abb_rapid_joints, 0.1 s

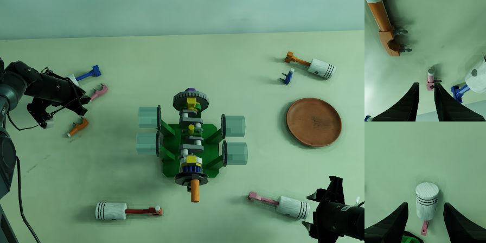R joints -5 65 -14 22 31 80, 170 -275 67, 32 17 -93, -92 27 -27, 51. L joints 10 130 -92 -35 48 -101, 493 286 50, 31 -38 -87, 75 66 -2, 23. Camera 18 12 855, 44 0 -90, -2 -100 -1
T_ROB_R: MoveAbsJ [-5.0,64.7,-14.4,22.1,30.8,80.2], vmax, fine, tool0;
T_ROB_R: g_MoveTo 50.6;
T_ROB_L: MoveAbsJ [9.7,129.5,-91.7,-34.6,47.8,-101.0], vmax, fine, tool0;
T_ROB_L: g_MoveTo 22.7;

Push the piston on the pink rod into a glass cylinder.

T_ROB_R: g_MoveTo 51.6;
T_ROB_L: MoveAbsJ [9.9,129.8,-92.9,-34.6,47.6,-101.4], vmax, fine, tool0;
T_ROB_L: g_MoveTo 23.9;
